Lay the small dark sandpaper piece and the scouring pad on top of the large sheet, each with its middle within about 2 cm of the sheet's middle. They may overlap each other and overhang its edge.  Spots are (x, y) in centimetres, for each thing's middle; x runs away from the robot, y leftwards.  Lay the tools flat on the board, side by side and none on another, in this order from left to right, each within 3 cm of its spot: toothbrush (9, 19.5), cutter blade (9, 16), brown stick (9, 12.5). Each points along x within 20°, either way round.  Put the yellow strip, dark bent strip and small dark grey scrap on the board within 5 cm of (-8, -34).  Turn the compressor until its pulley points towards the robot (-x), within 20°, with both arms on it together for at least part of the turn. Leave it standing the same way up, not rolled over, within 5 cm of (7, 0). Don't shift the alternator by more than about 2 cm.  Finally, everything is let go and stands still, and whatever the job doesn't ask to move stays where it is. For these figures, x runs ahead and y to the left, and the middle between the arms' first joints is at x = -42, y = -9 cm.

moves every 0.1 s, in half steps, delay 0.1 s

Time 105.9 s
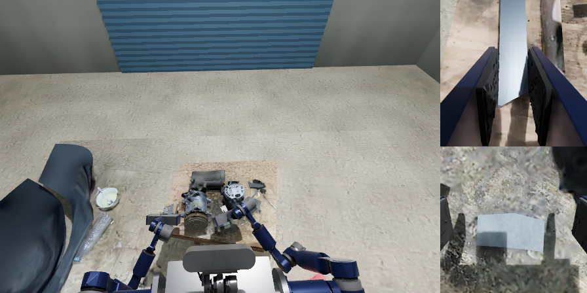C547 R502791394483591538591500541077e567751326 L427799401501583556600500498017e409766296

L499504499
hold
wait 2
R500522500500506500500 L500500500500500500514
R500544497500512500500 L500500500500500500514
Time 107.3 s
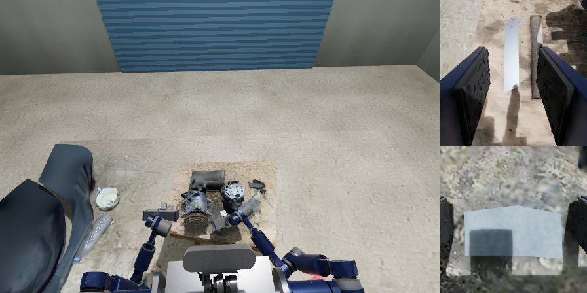C547 R502801393486591540594500535077e567754321 L427782398501583556600500499030e413764303

hold
hold
hold
R500500500500500500460 L513482496500516500500
R500500500500502500460 L529466493500532500500
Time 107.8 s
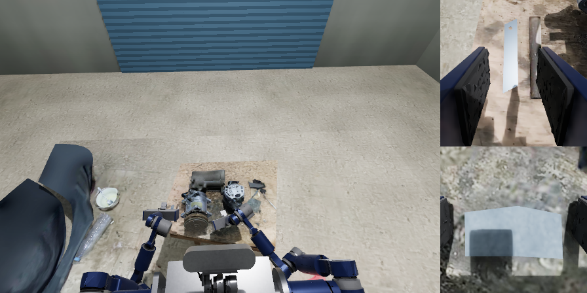C547 R501801393485590540594500535069e567754321 L428780398502583556600500496030e413763304

R500500500500500500460 L551442488501552499500
R500500500500500500460 L569424483501570499500
R500502500500500500460 L571414480501580499500
L577408480501584499500
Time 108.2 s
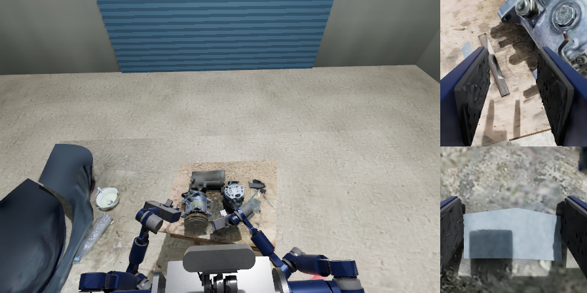C547 R501801394485590540594500535061e567754321 L441767395527582550588500453030e409759314

L574414480501578499500
L571416480501574499500
L553434486501556499500
L534458490500536497500
